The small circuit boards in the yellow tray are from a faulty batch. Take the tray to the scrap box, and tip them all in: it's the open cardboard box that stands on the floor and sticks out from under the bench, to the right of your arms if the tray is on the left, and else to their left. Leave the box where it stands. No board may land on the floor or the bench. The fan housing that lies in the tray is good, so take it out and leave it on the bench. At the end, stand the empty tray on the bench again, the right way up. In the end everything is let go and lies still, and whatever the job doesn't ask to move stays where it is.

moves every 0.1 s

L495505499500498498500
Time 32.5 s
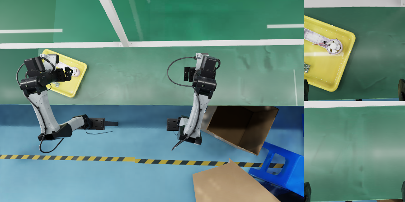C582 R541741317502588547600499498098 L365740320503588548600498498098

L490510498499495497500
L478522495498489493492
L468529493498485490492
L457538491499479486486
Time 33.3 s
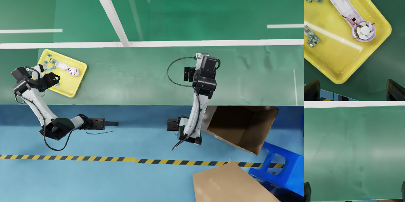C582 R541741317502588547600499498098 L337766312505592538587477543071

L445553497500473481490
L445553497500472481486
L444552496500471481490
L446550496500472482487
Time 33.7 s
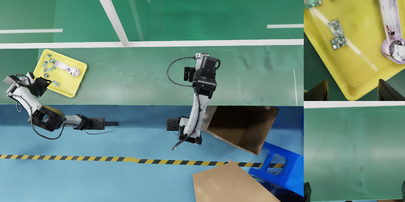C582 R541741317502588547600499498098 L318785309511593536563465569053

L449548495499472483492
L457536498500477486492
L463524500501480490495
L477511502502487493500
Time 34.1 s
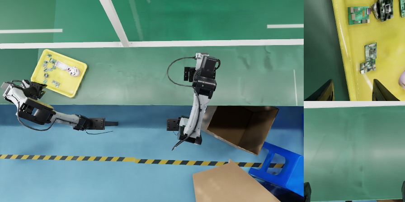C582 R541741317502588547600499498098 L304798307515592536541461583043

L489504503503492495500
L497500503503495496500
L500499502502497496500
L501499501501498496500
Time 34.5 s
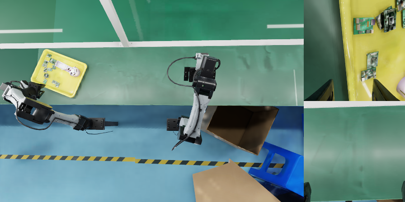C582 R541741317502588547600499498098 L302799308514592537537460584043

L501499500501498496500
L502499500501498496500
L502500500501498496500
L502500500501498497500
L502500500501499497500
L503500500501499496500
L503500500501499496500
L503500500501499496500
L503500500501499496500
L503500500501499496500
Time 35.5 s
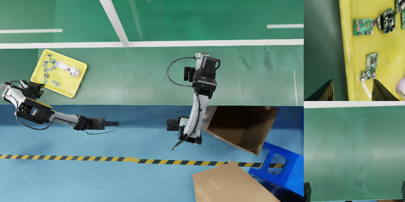C582 R541741317502588547600499498098 L302799308514592537536460584043

L502500500501499497500
L502500500501499497500
hold
hold
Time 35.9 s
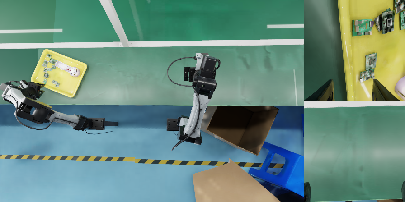C582 R541741317502588547600499498098 L302799309515591538536459584043

hold
L502500499
hold
hold
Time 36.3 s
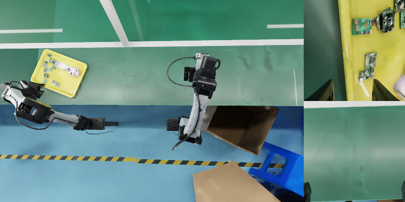C582 R541741317502588547600499498098 L302799308516591538535458584043

hold
hold
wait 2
L500506502
L501513504
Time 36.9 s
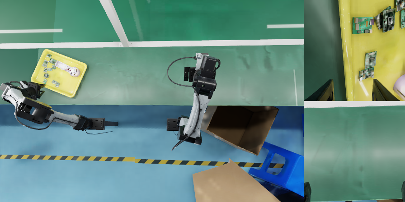C582 R541741317502588547600499498098 L302799308517591538534458584043

L502525508500499500500
L505535511
L506534511500499500494
L505527512501500502494
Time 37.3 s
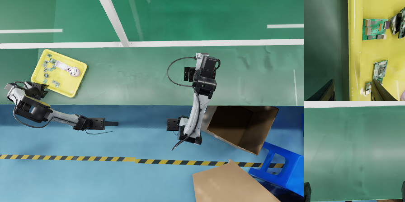C582 R541741317502588547600499498098 L304808310518591538531458585039

L501519511501500503493
L500517509501500503495
L501519507
L503521504
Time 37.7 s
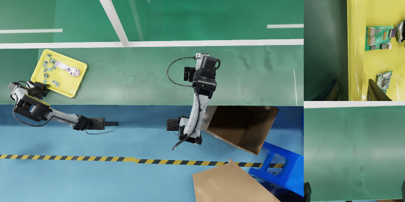C582 R541741317502588547600499498098 L303812312516591539531458585033

L504518503
L505520501
L506520499498502500468
L507520498497502500468
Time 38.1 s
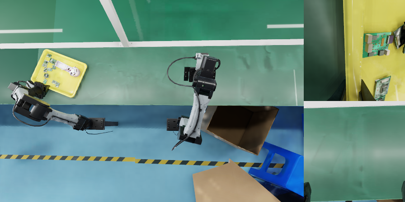C582 R541741317502588547600499498098 L302813313515590542532455584009

L507516497497502499488
L506516495495500499495
L507516495495500499495
L507516495495500499495
L508497494496501499495
L509478493497502498495
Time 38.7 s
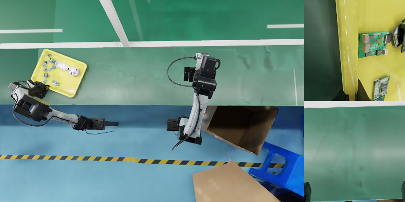C582 R541741317502588547600499498098 L302813313515590542533456583006

L523462493499510498495
L540446496502519497495
L563451504504533498495
L579458513506543499495
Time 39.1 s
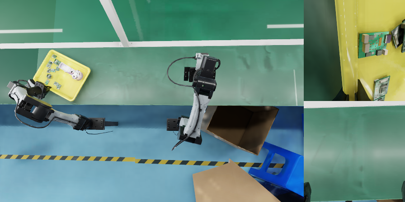C582 R541741317502588547600499498098 L311805311524591534545459579006

L594472529507550499495
L604484534505552497495
L606490538504549496495
L601490541504546496495
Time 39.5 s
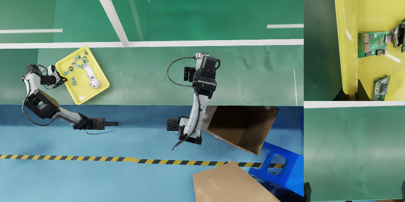C582 R541741317502588547600499498098 L342802324538591518580458543006

L593496540504541497495
L585502539502538497495
L559516526501526499495
L537526514501516501495
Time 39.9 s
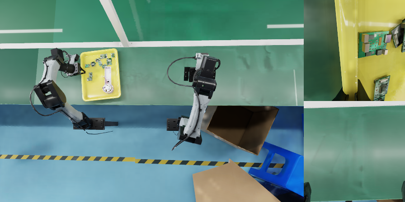C582 R541741317502588547600499498098 L368806335542591502590458509006

L516524502501506501495
L505520499
L505512499
L506511498
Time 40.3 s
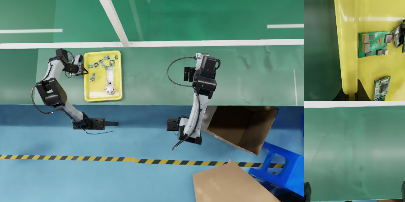C582 R541741317502588547600499498098 L369812336541591503591459505006

L506506496499500498514
L506502497499501499510
L505500497499501499534
L505500497499501499525
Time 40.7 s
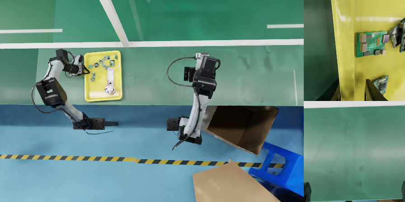C582 R541741317502588547600499498098 L370812336543590503590457506034

L504501496499501500514
L500504496499501503500
L500504496499501503500
L499504496499501503500
L495495495499501503500
L491486495499501503500
L494466491500502506500
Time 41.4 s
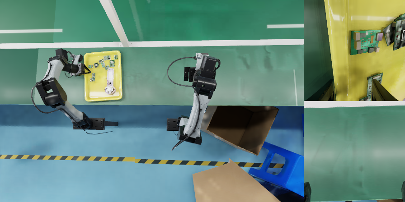C582 R541741317502588547600499498098 L370810336544590502590456507041

L499448487501503509500
L533452476503506517512
L564462469505507523512
L589478462504508527515
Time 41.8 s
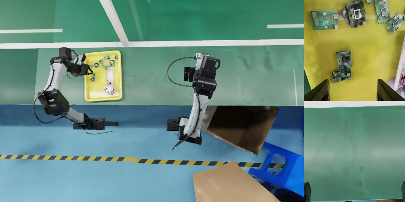C582 R541741317502588547600499498098 L383796330531595503595469496055

L587489464505504529509
L563495476506498527510
L545496484507494524506
L519496495507491518500
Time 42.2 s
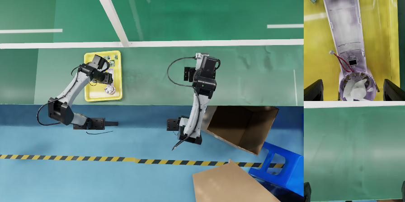C582 R541741317502588547600499498098 L410794318510599503598490485066

L506495502507491513500
L495497505506493509500
L493500503504495507500
L494500502503498505500
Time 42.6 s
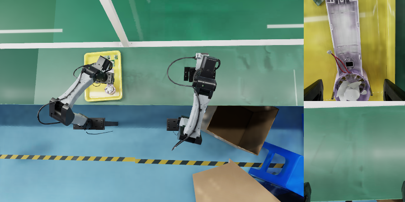C582 R541741317502588547600499498098 L411793319505600507600496492066

L495500502503499504500
L496500501502500504500
L496500501502500504500
L496500501502500504500
L496500502503500504500
L496500502503500504500
L496500502503501504500
L496500502503501504500
L496500501503501504500
L496500501503501504500
L496500501503501504500
L496500501502501504500
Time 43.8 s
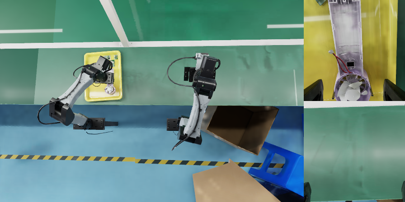C582 R541741317502588547600499498098 L411793319504600508600497493066

L497500501502501504500
L497500501502501503500
L498500501502501503500
L498500501502501502500
L498500500
hold
L498500500
L498500500
L498500500
L498500500
L498507500501500502500
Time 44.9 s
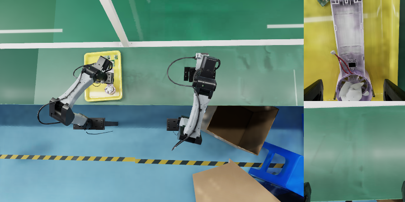C582 R541741317502588547600499498098 L410793319502600508600498493066

L498514501501499502500
L498530501501497502500
L499543503501495501500
L500544505501495501500
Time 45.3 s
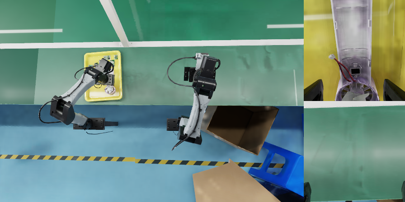C582 R541741317502588547600499498098 L409802317500600506600501495066

L502538508502496500500
L503526511504497499500
L503521509504498499500
L501515507503498500500
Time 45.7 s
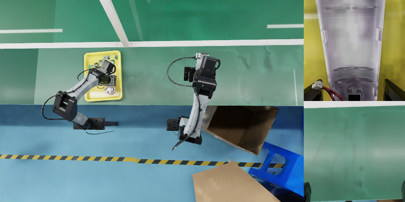C582 R541741317502588547600499498098 L410811319500600507600500497066

L500512505
L499508503502499500460
L499506501501499500460
L498505500501499501460
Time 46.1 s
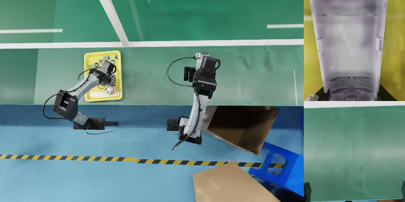C582 R541741317502588547600499498098 L410812320501600509600500498040

L498504499500499501461
L498504500500499501461
L498504500500499501461
L498491500
L498478500
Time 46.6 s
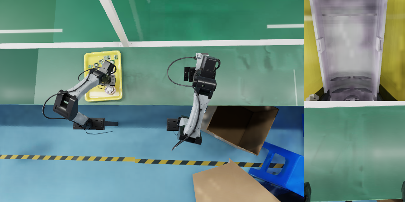C582 R541741317502588547600499498098 L410812320500600508600500498040

L498456501
L497438502
L471439498
L444451490
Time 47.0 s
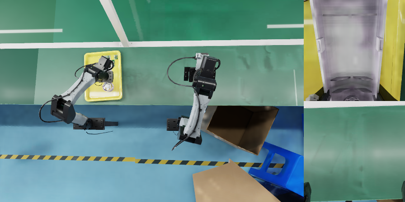C582 R541741317502588547600499498098 L408796323502599512600498499040

R493504501499500501500 L417476482498500502490
R485508502498499502500 L409493480496503502490
R468518505496499503493 L412504479496507501490
R454524508494498505493 L417504484498509500490
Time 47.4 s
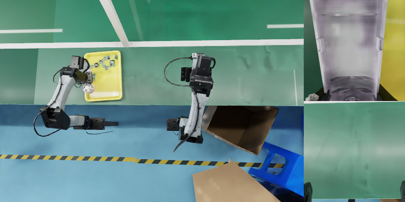C582 R534745317498590543600502501094 L376793319498600509600502508040

R439531512493499507490 L420503488500511499490
R433535515492501508493 L421502491502511499490
R428539518491502508489 L440520494502512498490
R427540520491504509493 L458540498502512498490
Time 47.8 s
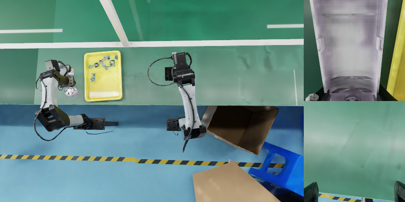C582 R511757320488594531599510508080 L349797314497600507600502508040

R426539521492504509490 L482548503502512498490
R425539520492504510493 L496545506503510498490
R422539520492503510489 L498529511506507499490
R420539519492502511492 L498521512507504500490
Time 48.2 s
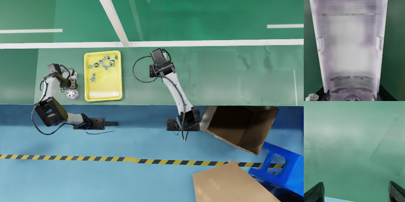C582 R488772325483597519598516507067 L348810313500600505600500500040

R417537519492501512489 L498514510506502500490
R414532520493501514493 L499511507504501499490
R413530521493500515490 L500506506503501499528
R412531519492500514493 L501503504502501498528
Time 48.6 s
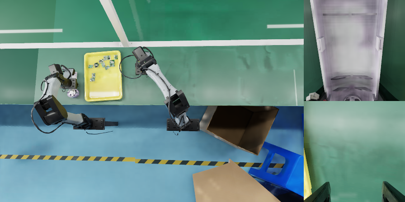C582 R463786330474596509596526506054 L347813315498600508600502499054

R414532517491499514490 L501501502502501498525
R416532514490498513493 L502500501
R430526510491498511493 L502491500
R442520507493499510500 L502483499
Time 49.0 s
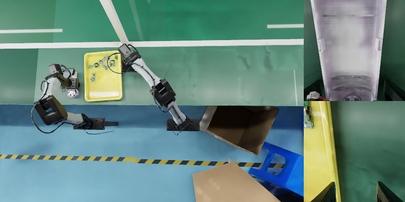C582 R439798336464593500593536505044 L347813315499600508600502499067

R463510502495500507500 L501460498
R477504499496500505500 L501438498503501499500
R487500499498500503500 L501430497503501499500
R491500499498499502500 L503436492
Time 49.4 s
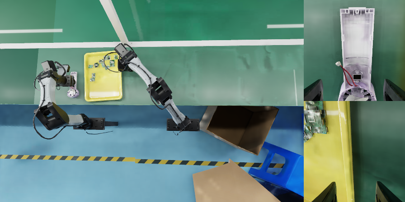C582 R433799337460592498592540504043 L346795317496599513600504499067

R493502498 L506460486497501496500
R494503497 L507479485496501496500
R495504496 L507491487497502496500
R496505495 L505493493499501497500
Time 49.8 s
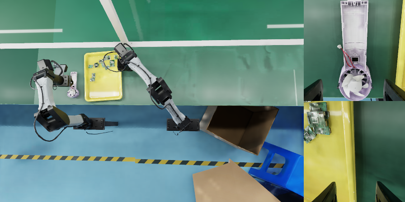C582 R432799338459591498591541504043 L347789314498600508600502499067

R496504496 L503493498
R496504496 L501492500503501499500
R496504496 L501492501503501499500
R496504496 L501492502504501499500
R496505496 L501492502504501499500
R496504496 L500492502504501499500
R496504496 L500492502504501499500
R496504496 L501492502504501499500
R496504496 L501492502504501499500
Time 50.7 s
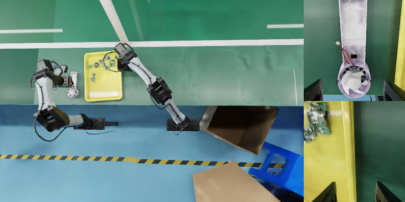C582 R432799338459591498591541504043 L347789313499600506600501499067

R496504496 L501492503504501499500
R496504496 L501492503504501499500
R497503497 L501492502504501499500
R498501498 L501492503504501499500
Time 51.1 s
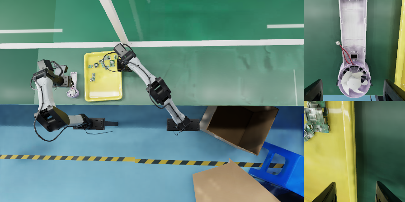C582 R431800337460591496591540504043 L347789313499600506600501499067

L501492503504501499500
L501492503504501499500
L501492502504501499500
L501492503504501499500
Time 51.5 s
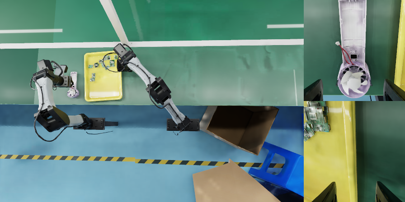C582 R431800337460591496591541504043 L347789313499600507600501499067

L501493502503501499500
L501494502
L501495502
L500495502
L500495502
L500495502
L501496502
L501496501
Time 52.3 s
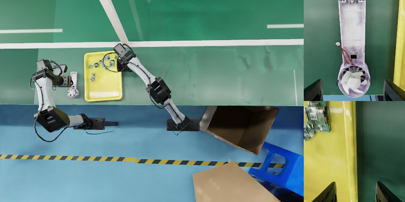C582 R431800337460591496591541504043 L347788313500600508600501498067

L501496501
L500497501
R497506499 L500497501
R493512498 L500497501
R487524496 L500497501
R481536493500499500500 L500497501
